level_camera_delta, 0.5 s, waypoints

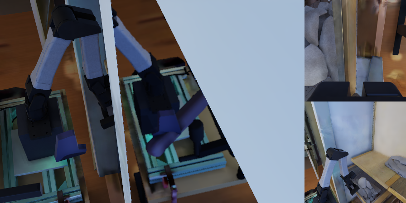R -139 1144 1014, 28 96 9, -92 29 -26, 0. Camera 1004, 0 73 68, 100 0 0

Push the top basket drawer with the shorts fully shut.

R588484522508501471500
